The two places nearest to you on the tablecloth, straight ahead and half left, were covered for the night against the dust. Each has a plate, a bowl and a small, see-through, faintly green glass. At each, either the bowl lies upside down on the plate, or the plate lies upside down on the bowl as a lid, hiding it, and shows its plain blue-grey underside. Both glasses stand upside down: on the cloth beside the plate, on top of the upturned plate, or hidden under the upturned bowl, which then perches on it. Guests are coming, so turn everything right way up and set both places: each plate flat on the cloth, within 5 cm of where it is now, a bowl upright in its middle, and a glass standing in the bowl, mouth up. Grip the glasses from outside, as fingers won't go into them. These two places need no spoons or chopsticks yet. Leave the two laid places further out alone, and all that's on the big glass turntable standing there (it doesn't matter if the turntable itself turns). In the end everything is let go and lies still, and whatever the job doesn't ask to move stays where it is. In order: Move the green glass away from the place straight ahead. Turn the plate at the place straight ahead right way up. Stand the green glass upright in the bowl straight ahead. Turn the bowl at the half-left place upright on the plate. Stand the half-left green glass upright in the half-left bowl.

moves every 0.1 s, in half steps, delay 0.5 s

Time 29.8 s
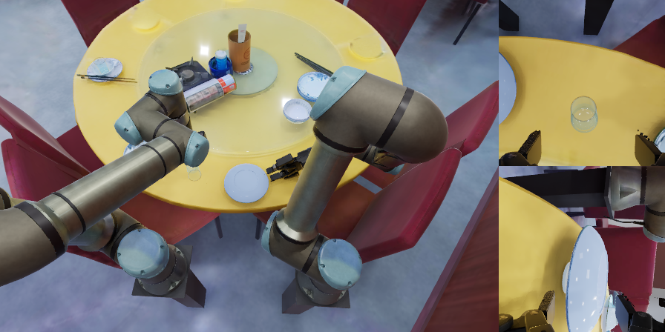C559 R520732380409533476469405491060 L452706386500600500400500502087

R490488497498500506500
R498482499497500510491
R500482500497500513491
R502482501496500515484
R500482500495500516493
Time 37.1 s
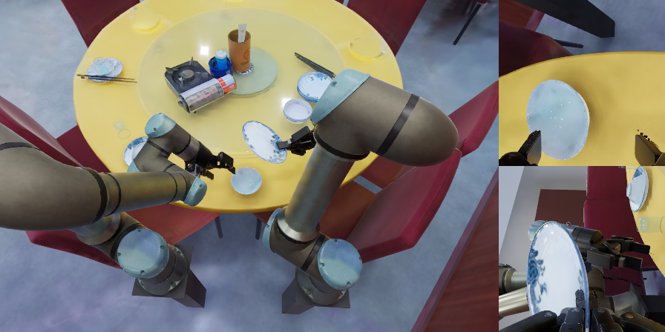C559 R526688382403500474500600500005 L483724376553585498415553501087

L512526497500500500467
L512526497500500500482
L511526499500500500491
L512526497
L512526497
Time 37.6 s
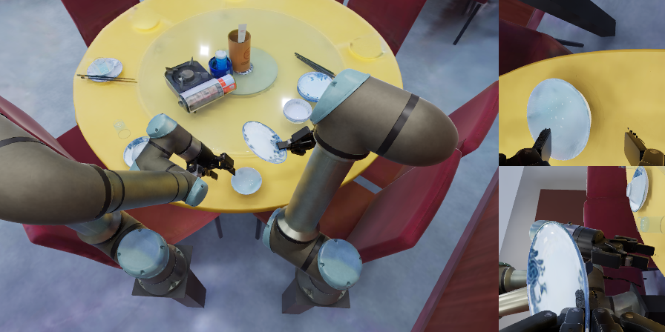C559 R526688382403500474500600500005 L485726376553585499415553502055

L512524497
L511524499
L511520499
L507516498
L504510498
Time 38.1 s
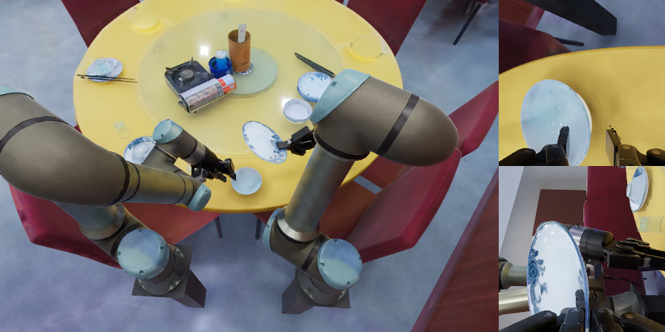C559 R526688382403500474500600500005 L488732376553585499415553502037

L501508498
L501506498499500502462
L500504497499500502462
L498502499500500500463
L500500500500500500478
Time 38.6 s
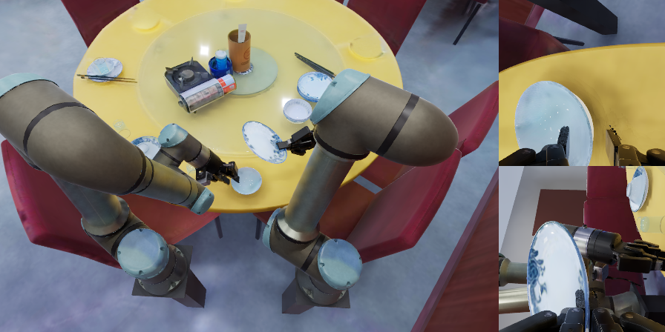C559 R526688382403500474500600500005 L490735376553585499415553502037

L500502500500500500494
L500504497499500502494
L498492499500500500494
L498482499
L477452500
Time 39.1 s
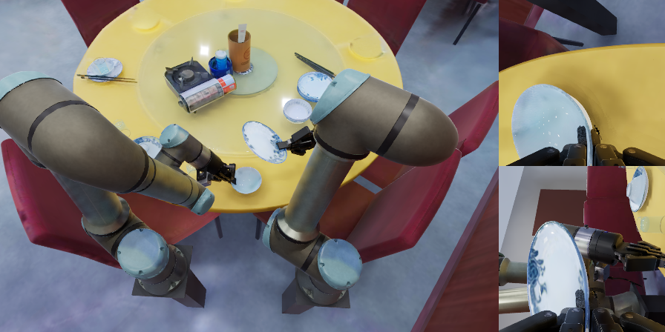C559 R526688382403500474500600500005 L490736376553585499415553502005

L457428500
L432416503
L425422502
L415430502
L413432501
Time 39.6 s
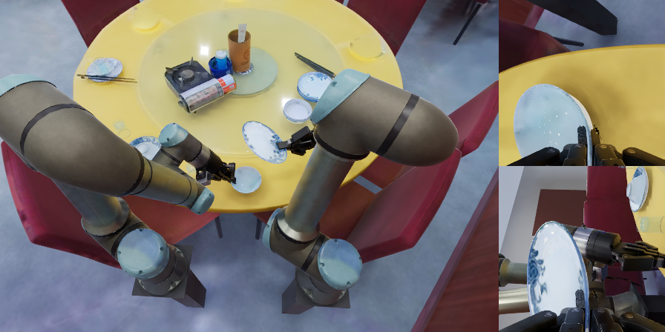C559 R526688382403500474500600500005 L490733376553585498415553502005

L412436502
L412438502
L410438501
L409438503
L443460501
